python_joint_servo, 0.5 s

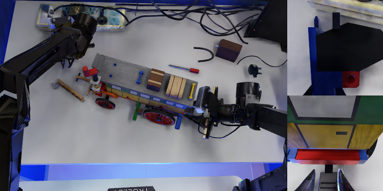R joints -6 94 33 -6 -59 -66, 277 -185 44, 26 83 -48, 95 -31 -1, 33. L joints -22 129 99 -44 -33 -34, 489 213 34, 39 42 -82, 35 -89 -29, 20. Camera -4 10 856, 38 -7 -92, -4 -100 6
right.servo_j([-0.102, 1.636, 0.571, -0.106, -1.038, -1.151])
right.gripper.move(0.033)
left.servo_j([-0.376, 2.252, 1.732, -0.763, -0.578, -0.593])
left.gripper.move(0.020)

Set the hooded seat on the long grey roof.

right.servo_j([-0.200, 1.595, 0.622, -0.350, -1.049, -1.333])
right.gripper.move(0.034)
left.gripper.move(0.000)
